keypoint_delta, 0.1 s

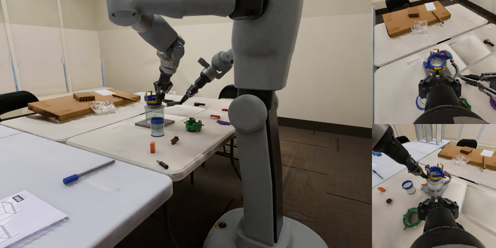R -29 255 1226, -70 71 -3, -4 0 100, 12. L -134 237 1174, -27 87 42, 84 0 54, 14. Camera 371, 0 29 96, 100 0 0

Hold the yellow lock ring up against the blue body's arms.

R493500501499500511500500488 L500500500488500492512500508
